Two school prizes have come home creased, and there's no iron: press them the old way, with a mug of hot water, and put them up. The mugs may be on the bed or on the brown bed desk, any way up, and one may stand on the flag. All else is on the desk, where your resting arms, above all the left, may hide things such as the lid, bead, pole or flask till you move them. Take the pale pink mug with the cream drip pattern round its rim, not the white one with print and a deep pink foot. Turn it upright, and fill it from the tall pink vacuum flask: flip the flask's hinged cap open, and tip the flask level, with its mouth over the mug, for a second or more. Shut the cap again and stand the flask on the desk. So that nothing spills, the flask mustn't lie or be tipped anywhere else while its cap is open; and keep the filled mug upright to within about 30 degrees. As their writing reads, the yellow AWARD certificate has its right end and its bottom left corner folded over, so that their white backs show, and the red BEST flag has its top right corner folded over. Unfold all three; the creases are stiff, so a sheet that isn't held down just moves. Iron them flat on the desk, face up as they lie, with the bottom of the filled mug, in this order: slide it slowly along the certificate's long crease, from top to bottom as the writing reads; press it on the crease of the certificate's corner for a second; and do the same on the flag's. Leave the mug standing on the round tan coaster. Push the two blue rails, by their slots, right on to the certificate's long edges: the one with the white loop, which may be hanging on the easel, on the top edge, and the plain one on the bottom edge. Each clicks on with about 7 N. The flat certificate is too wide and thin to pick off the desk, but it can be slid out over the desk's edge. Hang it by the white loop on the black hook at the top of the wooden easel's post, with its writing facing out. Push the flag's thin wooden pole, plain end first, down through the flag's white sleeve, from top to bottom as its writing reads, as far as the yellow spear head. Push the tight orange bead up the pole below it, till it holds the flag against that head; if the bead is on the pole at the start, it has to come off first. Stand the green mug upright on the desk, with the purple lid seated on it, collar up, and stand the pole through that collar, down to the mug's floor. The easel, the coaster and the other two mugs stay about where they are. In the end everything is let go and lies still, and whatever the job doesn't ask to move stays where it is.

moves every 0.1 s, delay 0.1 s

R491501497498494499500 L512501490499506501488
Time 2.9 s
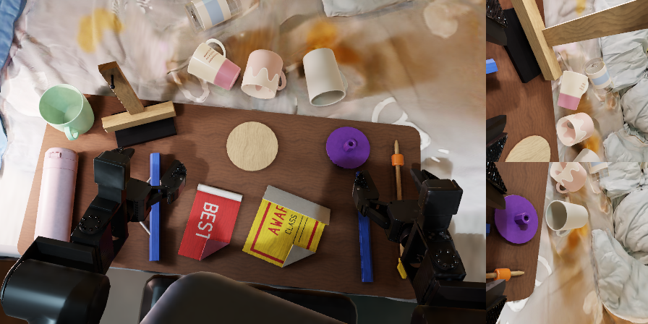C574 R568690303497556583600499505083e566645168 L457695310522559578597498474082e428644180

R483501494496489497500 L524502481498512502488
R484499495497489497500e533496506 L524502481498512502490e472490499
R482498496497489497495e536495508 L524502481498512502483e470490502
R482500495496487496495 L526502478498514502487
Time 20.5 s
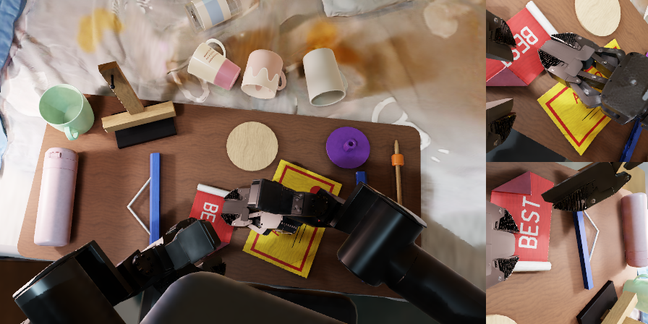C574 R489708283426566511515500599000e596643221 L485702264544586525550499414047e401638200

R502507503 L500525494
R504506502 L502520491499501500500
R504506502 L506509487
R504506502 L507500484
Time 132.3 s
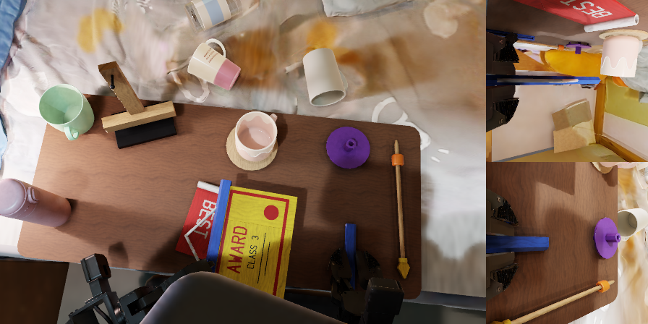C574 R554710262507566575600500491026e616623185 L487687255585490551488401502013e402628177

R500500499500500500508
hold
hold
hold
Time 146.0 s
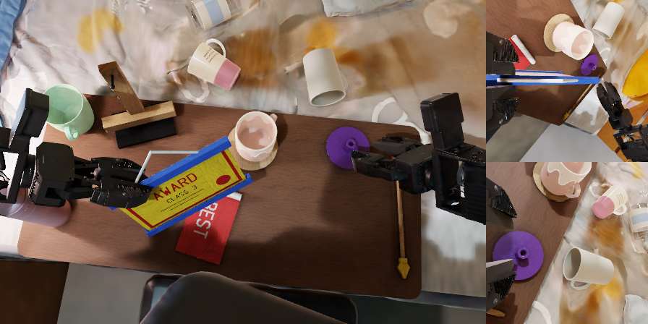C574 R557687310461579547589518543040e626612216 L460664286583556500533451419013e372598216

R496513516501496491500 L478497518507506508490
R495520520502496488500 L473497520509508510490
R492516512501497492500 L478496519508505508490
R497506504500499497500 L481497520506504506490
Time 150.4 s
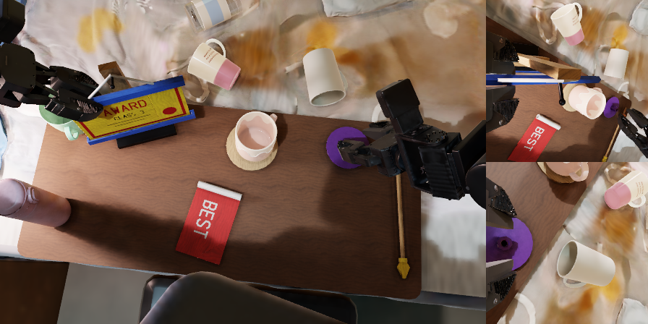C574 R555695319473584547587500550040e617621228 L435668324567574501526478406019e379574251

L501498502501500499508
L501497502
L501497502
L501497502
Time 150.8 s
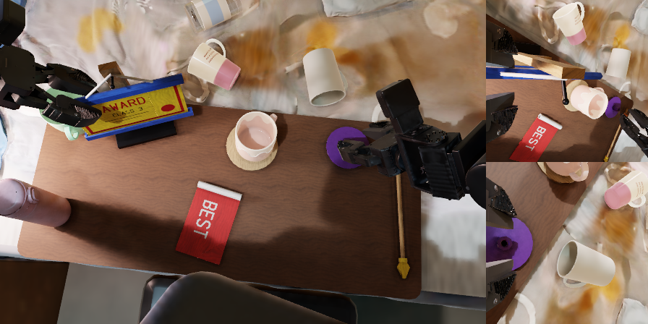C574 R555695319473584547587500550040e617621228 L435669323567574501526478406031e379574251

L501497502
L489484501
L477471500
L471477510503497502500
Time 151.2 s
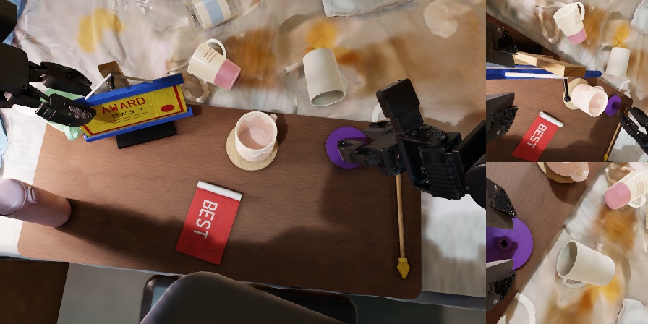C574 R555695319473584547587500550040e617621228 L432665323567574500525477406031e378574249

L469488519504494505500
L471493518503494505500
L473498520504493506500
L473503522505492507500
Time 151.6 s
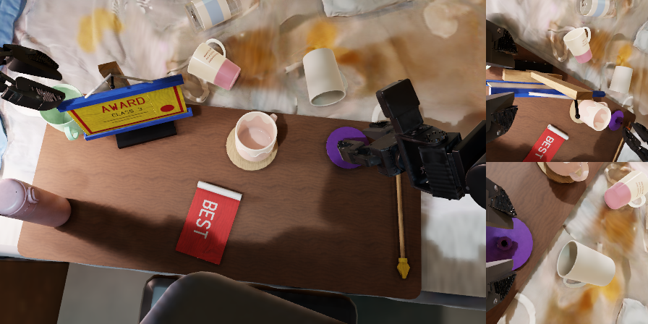C574 R555695319473584547587500550040e617621228 L420661329562578508534483407031e376574246

L472504523505492507500
L482503516503495504500
L483508514503496504500
L479512519504494505500
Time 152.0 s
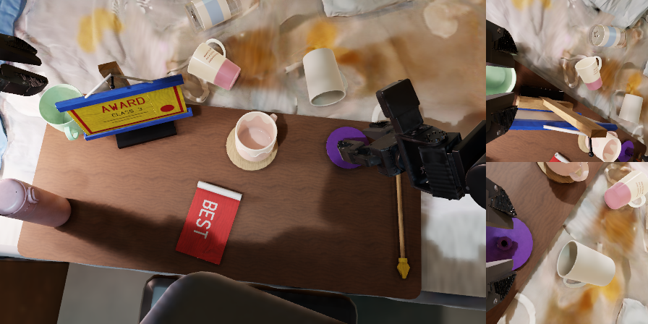C574 R555695319473584547587500550040e617621228 L410663337554582519544492410031e377573248

L478514519503494505500
L488521512502497503500
L496527505
L499527500500499501500
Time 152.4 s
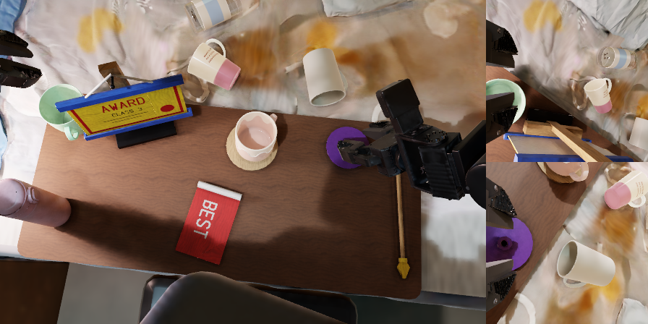C574 R555695319473584547587500550040e617621228 L403671343548584526550498413031e379574252

L500515501
L502511501
L502511503
L501513501
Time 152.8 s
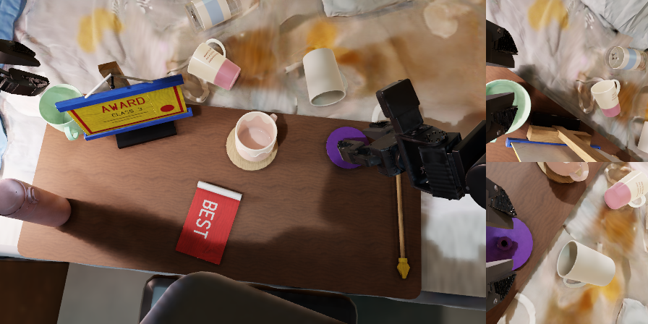C574 R555695319473584547587500550040e617621228 L403678343547585526550499414031e380576255

L501510502
L501507502
L502506502
L502505502
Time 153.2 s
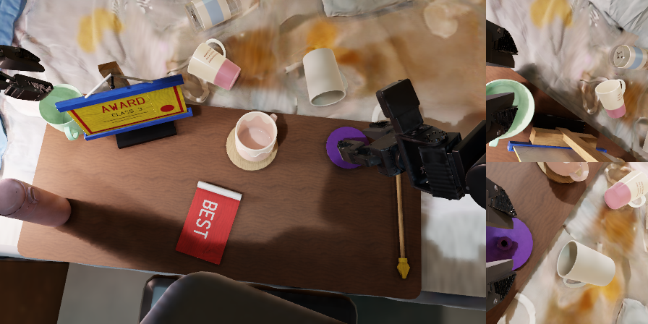C574 R555695319473584547587500550040e617621228 L403682343546585526550499414031e381578256

L502505502
L502505502
L502502502
L501500502
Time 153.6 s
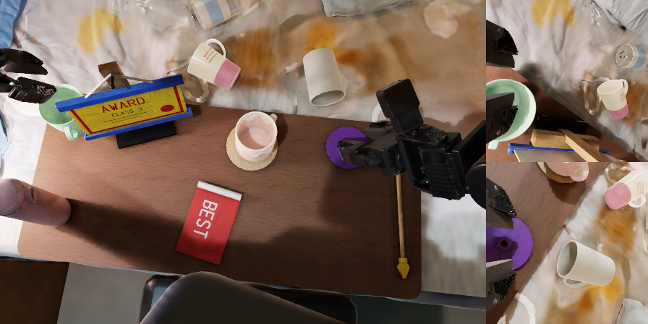C574 R555695319473584547587500550040e617621228 L403685343546585526550499414031e382579258

L501498503
L502498502
L503498502
L502498502
L502498502
L502498502
L502498502
L502498502
L502498502
L501498502
L501499501
hold
R499512500 L502509502
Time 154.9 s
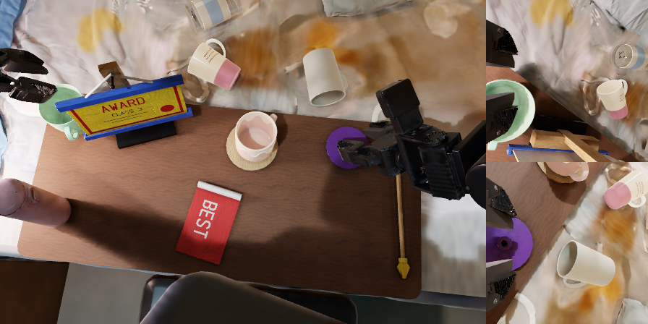C574 R555695319473584547587500550040e617621228 L403685343547585526550499414031e383580258

R499524501 L503519503
R498527497 L502524500
R498524496 L500524498
R499513498500500500461 L499514499499500500468
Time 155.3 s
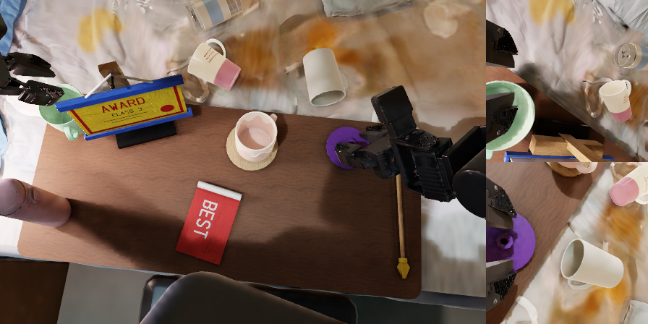C574 R555702320474584547587500550040e616623228 L404691344547584526550499414031e385583261

R498505498500500500461 L499505499499500500468
R499501500500500500470 L500500500500500500478
R499500500500500500481 L501499500500501500495
R499500500500500500481
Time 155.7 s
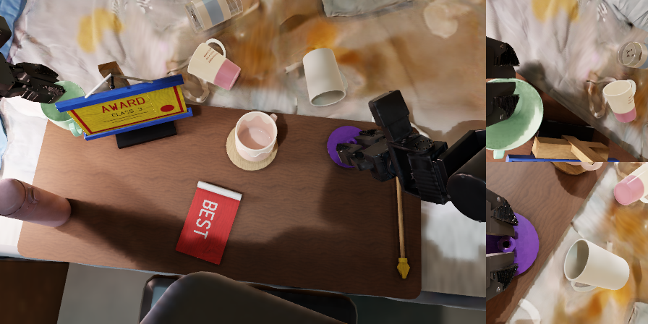C574 R555705319474584547587500549021e615624228 L404694344547585526550498414004e386585262

R499500500500500500481
hold
R500482499500498500490 L499477500
R502464499500497500490 L498454500
R506463503502496500490 L497448505
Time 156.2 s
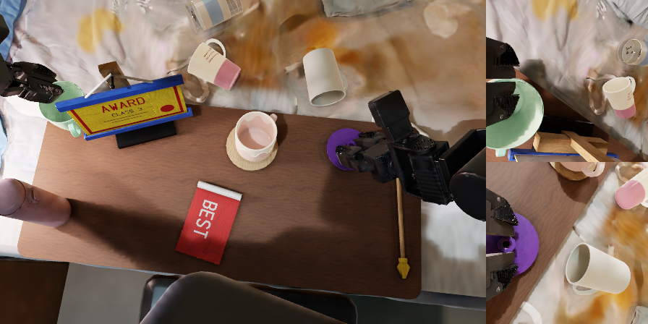C574 R554704318473585545586501550021e615623228 L404692343547585524549498413004e385583261

R507474503502495500490 L499455505
R506483498500495500490 L499461501
R504488500501497500490 L499475501
R504488500501496500490 L499475502
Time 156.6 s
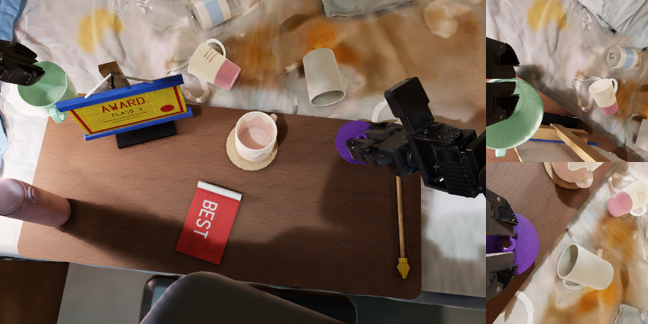C574 R557692318470585544583501556021e620617228 L403672344547585525549499413003e380574254

R505485498500495500490 L498470499
R507482499501495499490e506491498 L499462502
R504488500501497499490e503496498 L500474502
R503488500501497500490 L499475501
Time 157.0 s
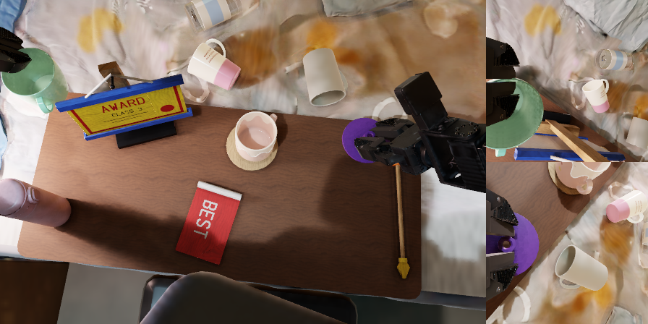C574 R559687317467584543579500561021e622613227 L402661345547585525549499413003e378571250

R505487497500495500490 L498469499
R508483499501494500490 L499461502
R504488499501497500490 L500475502
R504488499500497500490 L505477496
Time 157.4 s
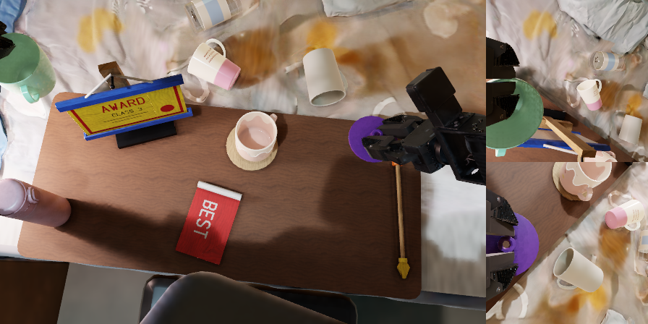C574 R561682316465584541575500566021e624609226 L401649344547585525549498413003e377569246

R504485498500495500490 L509473487
R508482500501495499490 L512466488
R504489499501496500490 L518478484502501499498
R502496500 L523490477
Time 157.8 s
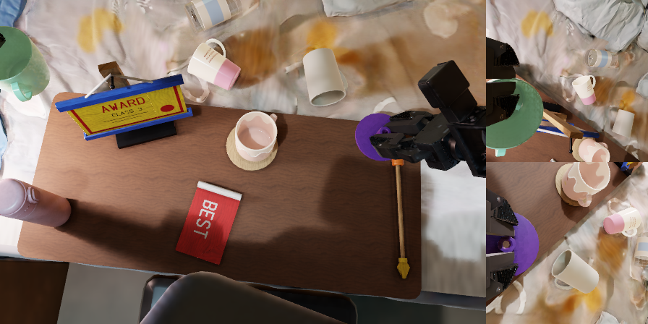C574 R562676315462584538571500570021e626605225 L404639340546585525550499413003e375570240

L526496473500502499498
L518495485
L517496485
L521498477
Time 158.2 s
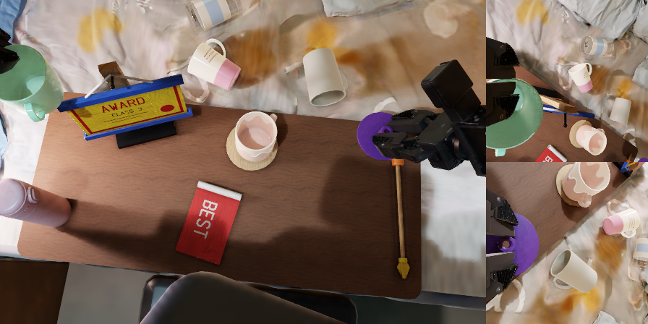C574 R562676315462584538571500571021e627605225 L412638331547585524548499412003e372579233

L528498473501502499498
L518496485
L517498485
L522500479500501499498
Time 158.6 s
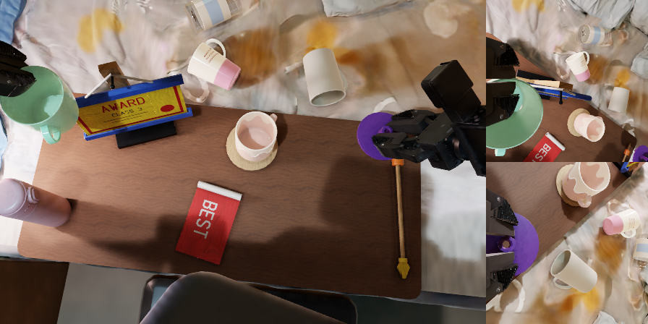C574 R562676315462584538571500571021e627604225 L420637322547585524547499412003e371589228

L528501474
L516500484
L519502487
L526504485500501500498
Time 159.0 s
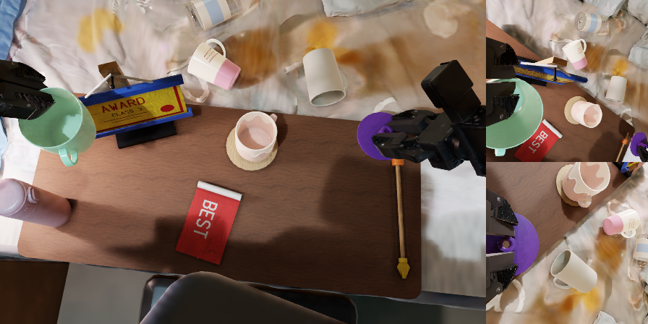C574 R562676315462584538571500571021e627604225 L428638314548584524546498411003e372595226

L533505480
L519503488
L521505492
L529508493
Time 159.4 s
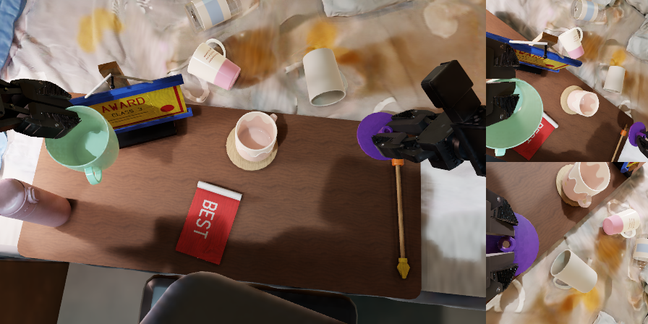C574 R562676315462584538571500571021e627604225 L438640308549584523545498411003e372596226

L536510489e499485513
L521505493e498483507
L520506495
L529510497
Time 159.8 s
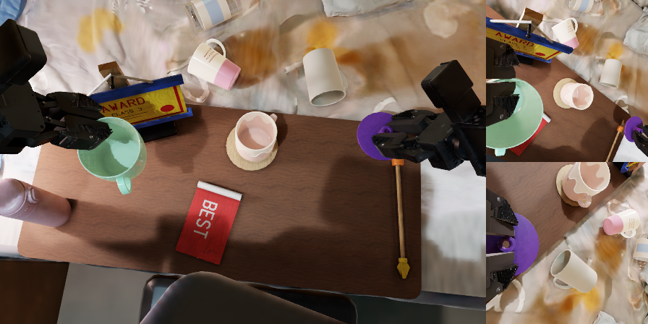C574 R562676315462584538571500571021e627604225 L449643305549584523545499411003e372589230

L533513495
L516510496
L514514494498500502498
L527514496
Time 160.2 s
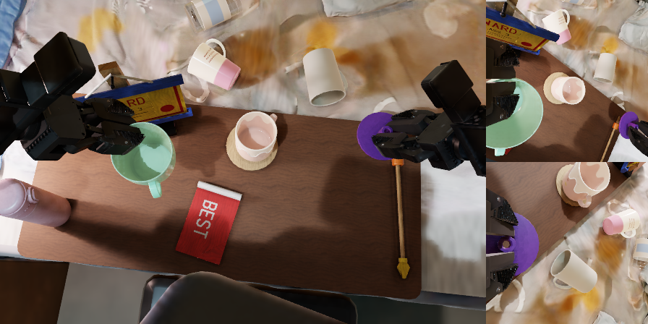C574 R562676315462584538571500571021e627604225 L459646304549584524545499410003e373566235

L534514494
L522511493
L522511494
L530511497
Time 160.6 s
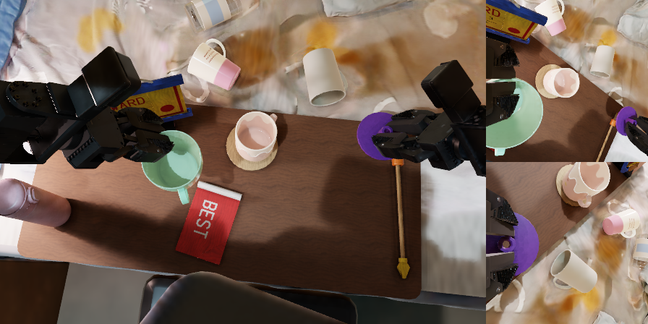C574 R562676315462584538571500571021e627604225 L469650302549584523545499411003e379556245

L535513494
L522510494
L522510495
L529511497
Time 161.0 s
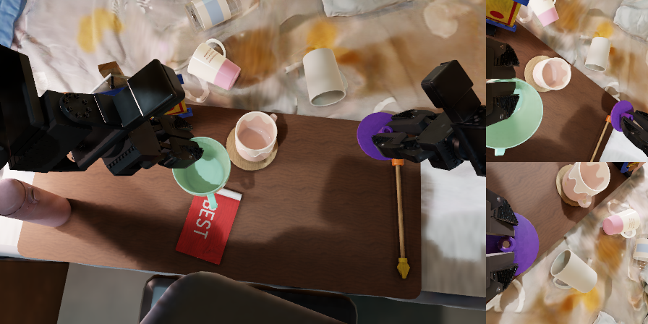C574 R562676315462584538571500571021e627604225 L480654301549584523545499411003e387551256

L535513495
L522509496
L522509497
L529511499
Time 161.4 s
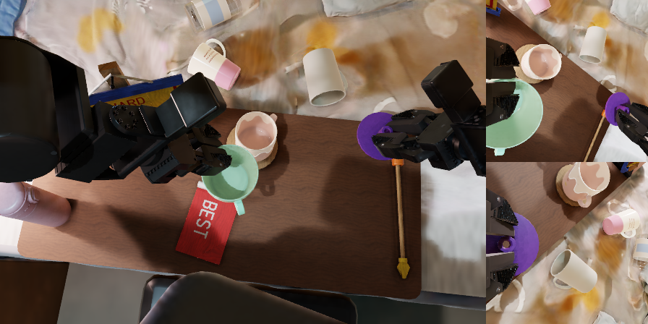C574 R562676315462584538571500571021e627604225 L492659300549584523545499411003e398551267

L535514496
L522510497
L521511499
L527515503
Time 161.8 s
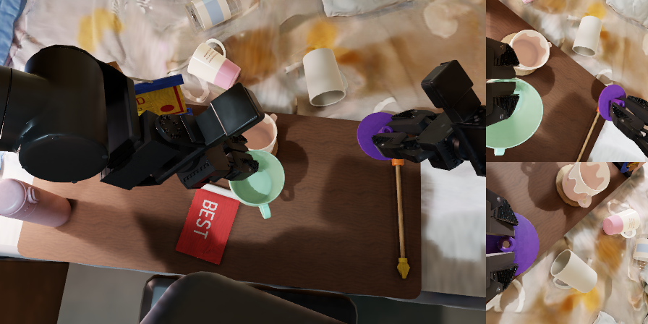C574 R562676315462584538571500571021e627604225 L502663299549584523544499410003e407552275

L532518502
L520512500
L519513503
L523519508
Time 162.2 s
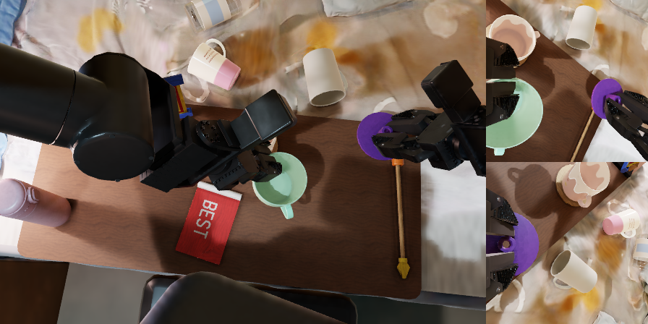C574 R562676315462584538571500571021e627604225 L512669300549584523544499410003e419557283

L528523508
L517515504
L517515506
L521520511
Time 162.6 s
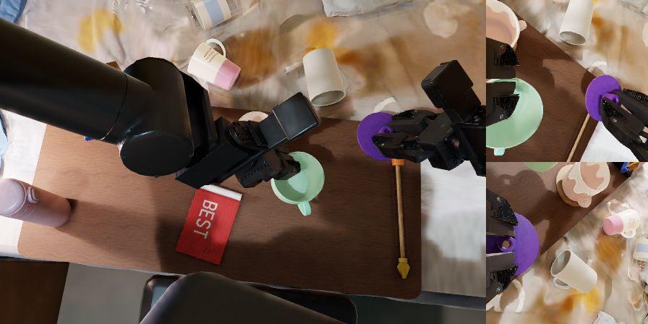C574 R562676315462584538571500571021e627604225 L520675302549584523544499410003e427562287

L525524510
L516516505
L513515504e508520504
L513516506e507524504
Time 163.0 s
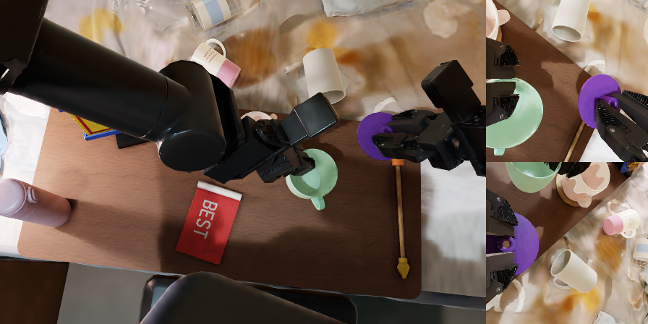C574 R562676315462584538571500571021e627604225 L529684306549584523544499410003e437569290

L512517504
L510514503
L508510503
L505509501
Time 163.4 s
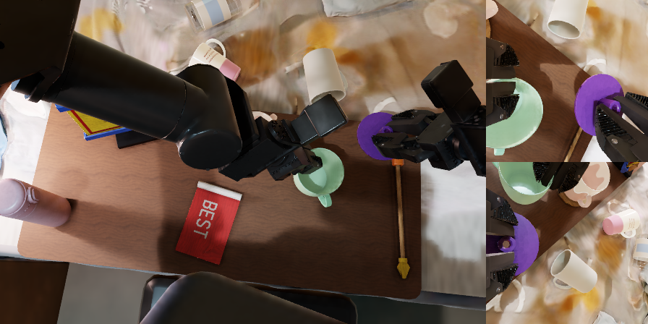C574 R562676315462584538571500571021e627604225 L533690308549584523545499411003e439577291

L502508500e495517500
L500508499e493518499
L500507500
L500507501
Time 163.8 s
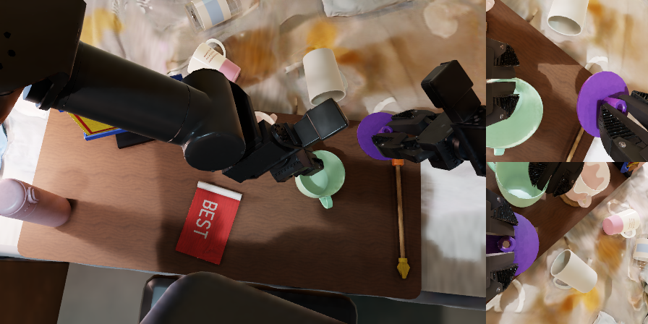C574 R562676315462584538571500571021e627604225 L534693308549584523544499410003e439581291

L500508501
L499507500
L498505498e496510499
L497504497e495509499
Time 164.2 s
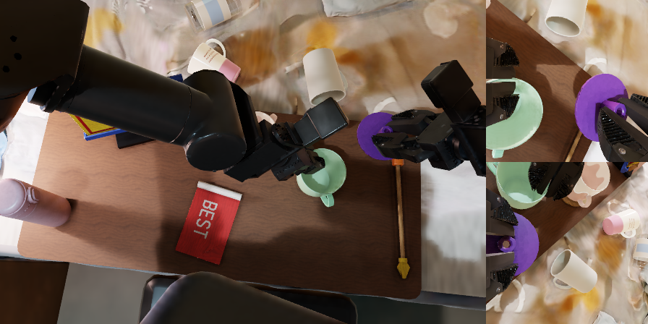C574 R562676315462584538571500571021e627604225 L535694309550583524545499411004e439583291

L497505496
L497504497
L497504497
L497504497
L497504497
L497504497
L499503498
L501501500
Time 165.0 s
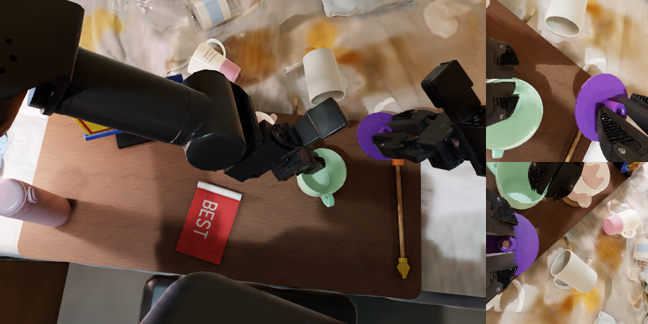C574 R562676315462584538571500571021e627604225 L535694309550583524545499411004e438585291

L500501500499500501525
L499502499499500501525
L499501499500500501520
L499501499500500500509
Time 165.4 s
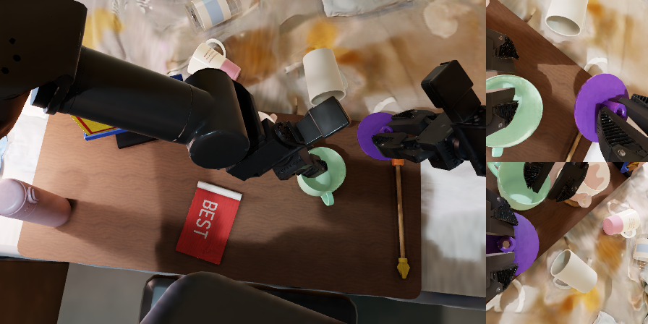C574 R562676315462584538571500571021e627604225 L535694309549584523545499411022e439585291

hold
hold
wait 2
L498485498
L497470496500501500500
